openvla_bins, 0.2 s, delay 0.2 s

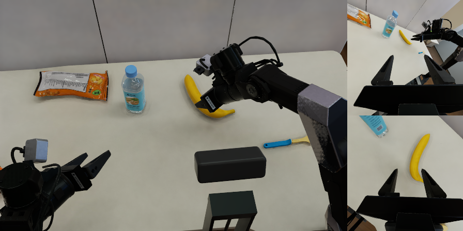R 90 -49 954, -42 10 90, 71 -58 40, 64. L -167 87 729, 51 -51 69, 74 -15 -66, 81. Camera 854, 0 -58 -82

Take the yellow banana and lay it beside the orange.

132 131 132 120 136 128 167 128 128 128 128 128 128 211
